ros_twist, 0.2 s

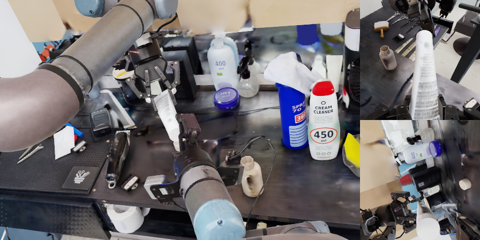R 561 329 201, 63 76 -17, -39 12 -91, 87. L 653 440 178, -40 -48 -78, -77 64 0, 42. Camera 87 -176 844, 53 54 -66, 54 -81 -23

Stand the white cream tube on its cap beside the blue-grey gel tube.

right_twist: {linear: {x: -0.034, y: -0.039, z: 0.030}, angular: {x: 0.00, y: 0.00, z: 0.00}}
right_gripper: {position: 0.087}
left_twist: {linear: {x: 0.000, y: 0.000, z: 0.000}, angular: {x: 0.00, y: 0.00, z: 0.00}}
left_gripper: {position: 0.002}
